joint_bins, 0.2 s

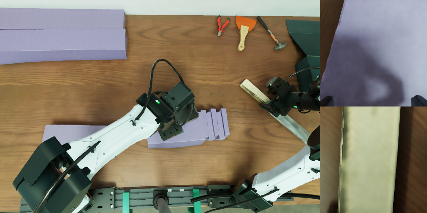R joints -38 118 72 -40 -31 -84, 345 -424 23, 34 34 -88, 72 -70 1, 74. L joints -50 99 68 -44 4 20, 233 -32 91, 11 -22 -97, -93 -37 -2, 51. Camera 64 30 785, 32 -4 -95, -3 -100 4

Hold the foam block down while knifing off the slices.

128 128 128 128 127 127 192 128 127 128 129 129 128 129
